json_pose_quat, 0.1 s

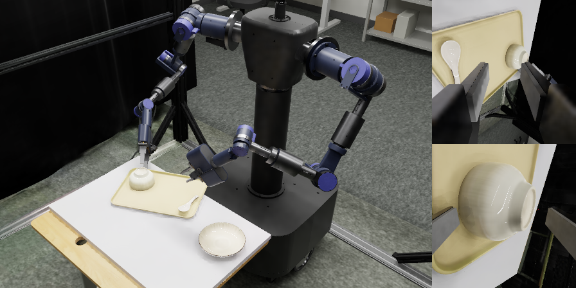R 445 -338 62, 63 56 -54, 41 35 84, 85. L 498 -6 204, 16 -73 -67, 13 -65 75, 31. Camera 1499 1040 1343, -62 -55 -56, -67 75 0
{"right": {"position": [0.445, -0.338, 0.062], "rotation": [0.194, 0.362, 0.798, 0.441], "gripper": 0.085}, "left": {"position": [0.498, -0.006, 0.204], "rotation": [0.406, 0.908, 0.094, 0.044], "gripper": 0.031}}

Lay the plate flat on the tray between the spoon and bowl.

{"right": {"position": [0.437, -0.346, 0.067], "rotation": [0.195, 0.362, 0.799, 0.439]}, "left": {"position": [0.495, -0.008, 0.201], "rotation": [0.403, 0.909, 0.092, 0.042], "gripper": 0.029}}
